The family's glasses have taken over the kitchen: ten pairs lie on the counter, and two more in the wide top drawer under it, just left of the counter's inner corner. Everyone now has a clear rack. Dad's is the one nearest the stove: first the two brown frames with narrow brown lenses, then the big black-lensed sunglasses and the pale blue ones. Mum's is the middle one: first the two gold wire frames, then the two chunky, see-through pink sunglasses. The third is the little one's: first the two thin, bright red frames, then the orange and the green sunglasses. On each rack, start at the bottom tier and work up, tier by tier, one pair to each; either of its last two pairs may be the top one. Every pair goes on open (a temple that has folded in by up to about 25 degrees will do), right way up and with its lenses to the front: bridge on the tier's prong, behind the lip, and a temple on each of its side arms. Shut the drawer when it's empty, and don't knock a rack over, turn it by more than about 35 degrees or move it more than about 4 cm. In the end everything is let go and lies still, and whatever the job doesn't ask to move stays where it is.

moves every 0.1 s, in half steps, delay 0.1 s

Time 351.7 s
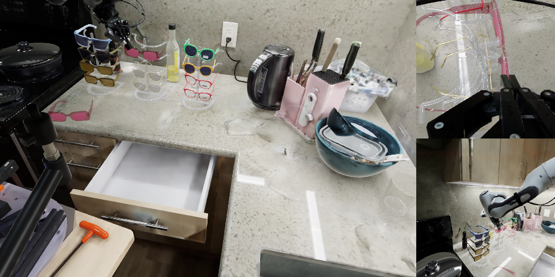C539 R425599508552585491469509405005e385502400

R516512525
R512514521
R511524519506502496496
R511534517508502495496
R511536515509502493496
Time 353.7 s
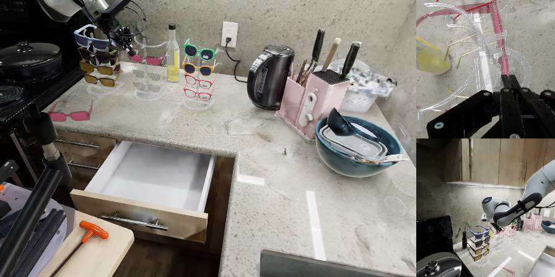C539 R426606510556582504468526409005e385501400

hold
hold
hold
hold
hold
R500500500500500500514
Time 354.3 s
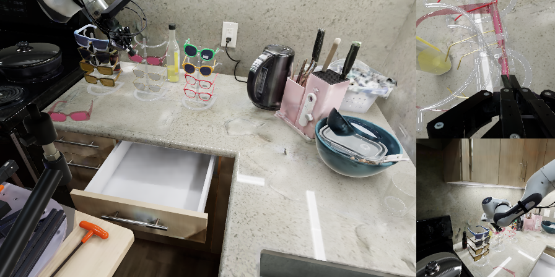C539 R426606511557582504469526409005e385501400

R500500500500500500514
R500500500500500500513
hold
hold
hold
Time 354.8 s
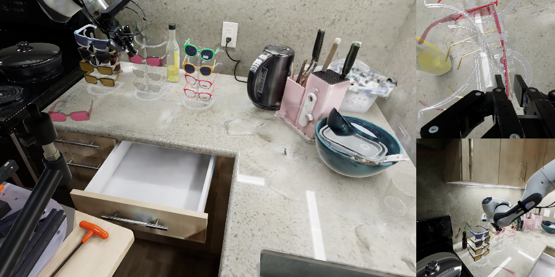C539 R427606511557582504469526409019e385501399

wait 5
R492490499
R486480499
R473466490
R462454479500502502500
R453454460502508504512
R449456442502512506512
R453472432505522512509
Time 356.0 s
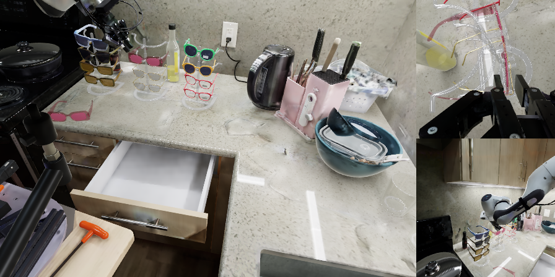C539 R422600511557582507469529410026e383497397

R458486428509530517500
R465502433514538523500
R471512439518542526500
R474518448520544528500
R476520452520544528500
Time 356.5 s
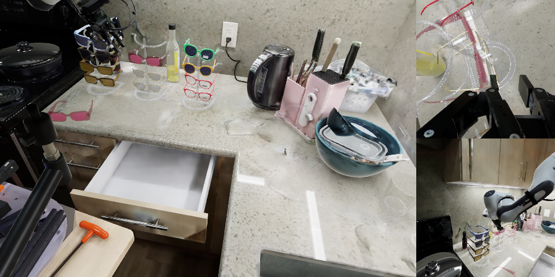C539 R417598501552586504450533420031e382489392

R474518456518546528500
R471518458518546530500
R469516459518546530500
R471514462518548528500
R471514462516548527500
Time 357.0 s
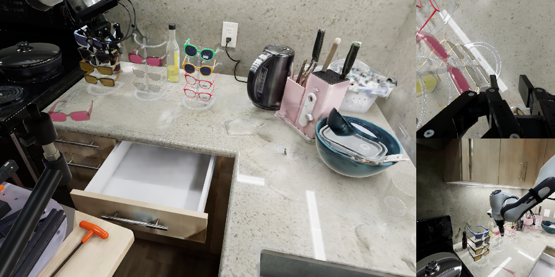C539 R414602495540592501425533442031e383486388

R471514462514548527500
R469514461514548527500
R469514461512550527500
R469514461510550527500
R469512463510550527500
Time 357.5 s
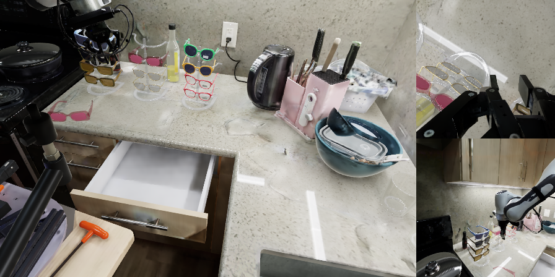C539 R411606488527596499408526471031e385484385

R471512464508550525500
R471512464508550525500
R471512466506550525500
R469512465506550525500
R469510465504550524500
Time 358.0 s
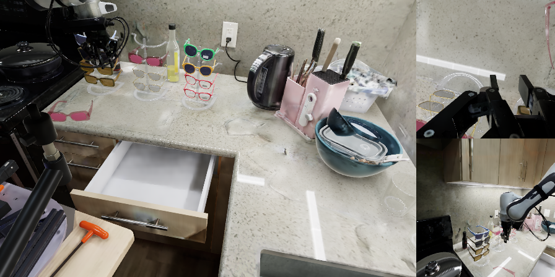C539 R408609482514599497401514503031e386482383

R469510465502550524500
R471510468502550524500
R471510468500550524500
R471510468500552524500
R470510469498552524500
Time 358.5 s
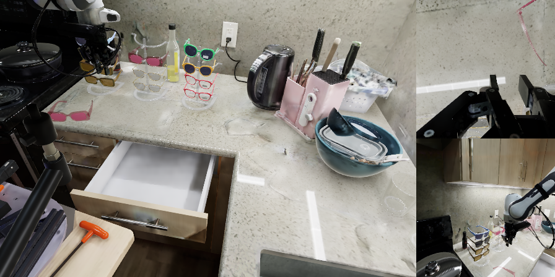C539 R405612476501600496406502534031e387481381

R468510469496552524500
R468508469496550524500
R468508469494550524500
R468508469492550523500
R468506469490550523500
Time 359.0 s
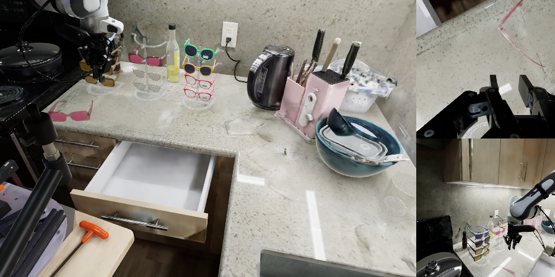C539 R402616470488599494422494562031e388481380

R468506469488550523500
R466506469486550523500
R467506467484550525500
R465504467482548525500
R465504467482548527500
